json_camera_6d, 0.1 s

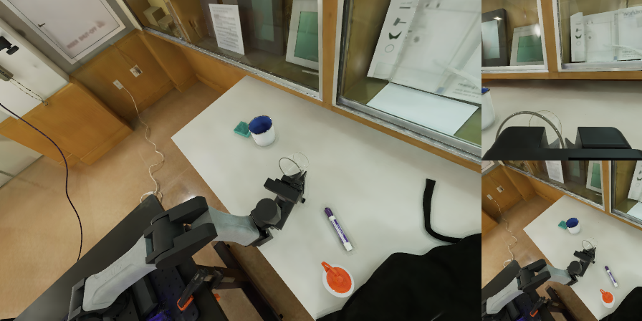R 204 44 615, 52 -82 22, 79 37 -50, 6. Camera 617, -33 -52 -79
{"arm": {"position": [0.204, 0.044, 0.615], "rotation": [-0.328, -0.435, -0.839, 0.787, 0.366, -0.497], "gripper": 0.006}}

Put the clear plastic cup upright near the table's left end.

{"arm": {"position": [0.184, -0.008, 0.562], "rotation": [-0.380, -0.383, -0.842, 0.787, 0.344, -0.512], "gripper": 0.005}}
